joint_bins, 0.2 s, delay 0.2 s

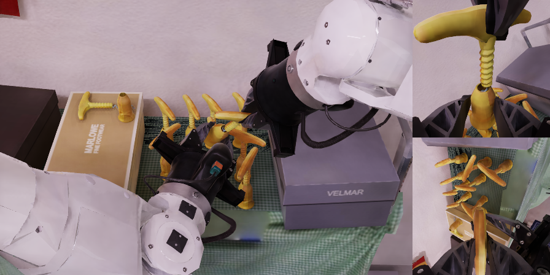R joints 51 -60 -45 -91 -110 -16 -37, 526 -20 269, 43 45 -78, -86 -4 -50, 12. L joints -36 -74 57 -115 -99 -20 61, 561 12 202, 95 -29 -11, -30 -79 -54, 28. Camera 14 5 728, 71 3 -70, 3 -100 -2

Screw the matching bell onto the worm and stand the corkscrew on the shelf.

125 128 131 129 147 111 135 0 128 128 128 128 128 128 128 0
